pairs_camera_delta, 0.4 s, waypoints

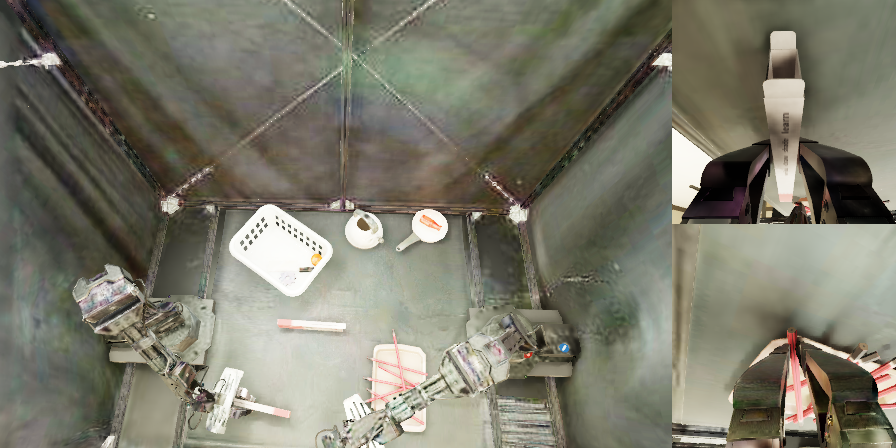R 102 527 1088, 26 30 92, -44 -81 39, 4. L -233 491 1096, 44 47 77, 22 -88 41, 16. Camera 1234, 0 -44 -90

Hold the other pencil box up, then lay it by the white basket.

R: grip=-4 | L: position x=+23 y=-32 z=-41 rotation rx=-15.5 ry=-8.5 rz=-14.5 grip=-16
